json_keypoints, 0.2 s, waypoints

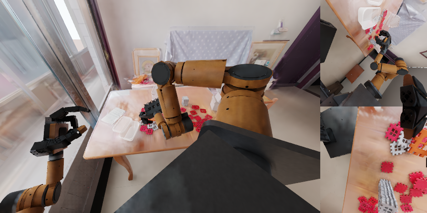R 533 -319 91, -9 -4 -99, -56 83 2, 51, tips -93 -73 150, -112 -134 148, -79 -142 151, -38 -90 41, -19 -109 34. L 523 40 329, -39 -92 2, 92 -39 10, 69, tips -93 70 152, -117 143 154, -92 160 151, -37 91 42, -18 109 35. Base. Head -38 42. Camera 79 -39 686, 59 -46 -66, -61 -79 0
{"right": {"points": [544.2, -313.4, 210.3, 552.9, -347.9, 90.3, 513.4, -289.3, 91.4], "thumb": [-93.0, -72.6, 150.0], "index": [-112.3, -133.6, 148.3], "middle": [-78.8, -142.1, 150.6], "ring": [-37.8, -90.5, 41.3], "little": [-19.0, -108.9, 34.2]}, "left": {"points": [569.6, 150.7, 326.3, 563.9, 23.0, 333.1, 482.1, 57.3, 324.6], "thumb": [-93.5, 70.3, 152.1], "index": [-117.2, 142.8, 154.0], "middle": [-91.9, 160.1, 151.2], "ring": [-37.4, 90.8, 41.5], "little": [-18.4, 109.1, 34.9]}, "base": [0.0, 0.0, 0.000], "head": [-0.663, 0.734]}

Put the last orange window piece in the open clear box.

{"right": {"points": [544.1, -313.5, 211.3, 552.4, -347.4, 91.4, 513.7, -290.1, 92.4], "thumb": [-93.1, -72.6, 150.0], "index": [-112.5, -133.7, 147.7], "ring": [-37.7, -90.7, 42.1], "little": [-19.0, -108.9, 34.4]}, "left": {"points": [569.6, 150.6, 326.0, 563.3, 23.1, 332.9, 482.5, 57.0, 324.4], "thumb": [-93.3, 70.4, 152.0], "index": [-117.6, 143.2, 154.0], "middle": [-92.0, 160.2, 151.0], "ring": [-37.3, 90.9, 41.8], "little": [-18.4, 109.2, 35.2]}, "head": [-0.661, 0.733]}
